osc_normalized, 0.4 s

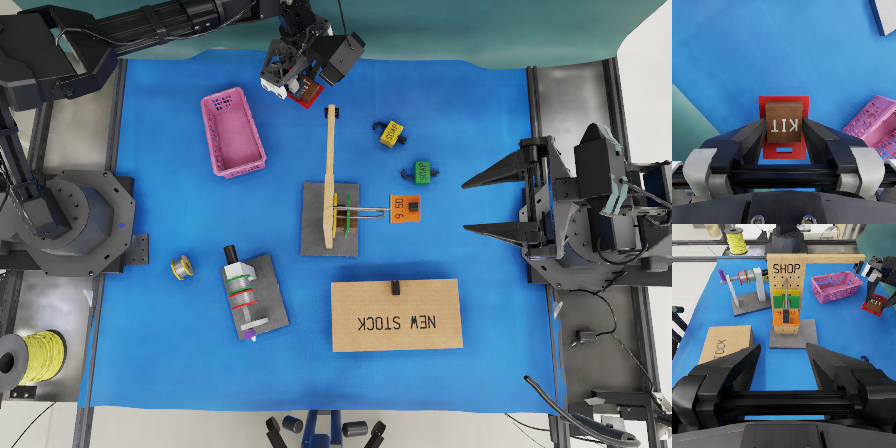R -3 -202 255, -1 91 -41, 100 1 1, 50. L 262 48 88, -13 -9 -99, -84 54 6, 37. Camera -132 -15 771, 19 0 -98, 2 -100 1

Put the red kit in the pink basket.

[-0.001, 0.003, 0.004, 0.010, 0.000, 0.000, -0.53, -0.155, 0.265, 0.062, -0.024, -0.102, -0.261, 0.18]
